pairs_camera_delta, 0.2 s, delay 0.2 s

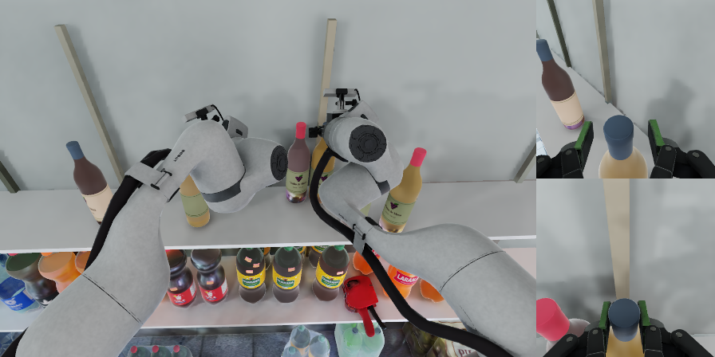R 176 -147 861, -3 -25 97, 100 -4 2, 28. L -231 -79 778, -75 -14 65, 62 -50 61, 60. Camera 710, -1 -77 -64

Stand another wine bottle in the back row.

R: position x=-1 y=+5 z=+2 rotation rx=+0.8 ry=+0.3 rz=+0.5 grip=-28 | L: position x=+0 y=+2 z=+0 rotation rx=+0.1 ry=+0.8 rz=-0.2 grip=+1
